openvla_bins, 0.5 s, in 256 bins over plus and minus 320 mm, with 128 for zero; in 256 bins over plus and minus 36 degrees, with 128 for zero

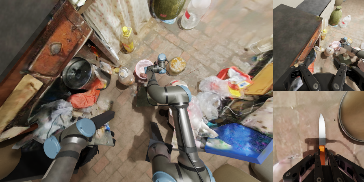R 293 -331 1063, 16 1 99, 73 68 -12, 22. L -460 -87 232, 21 -43 88, 96 23 -12, 88. Camera 1097, -12 -5 -99

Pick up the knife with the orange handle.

128 128 129 128 128 128 114 128 128 128 128 128 128 255
